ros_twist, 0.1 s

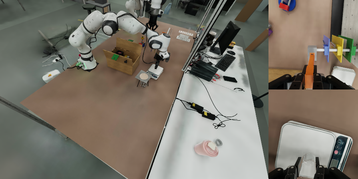R 689 -233 83, -2 -1 -100, 20 -98 1, 35. L 485 -10 309, 2 -8 -100, 99 11 1, 15. Camera 847 -1159 868, -23 55 -81, 88 47 7

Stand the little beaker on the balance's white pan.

right_twist: {linear: {x: -0.002, y: -0.002, z: 0.005}, angular: {x: 0.00, y: 0.00, z: 0.00}}
right_gripper: {position: 0.000}
left_twist: {linear: {x: 0.000, y: 0.000, z: 0.000}, angular: {x: 0.00, y: 0.00, z: 0.00}}
left_gripper: {position: 0.000}
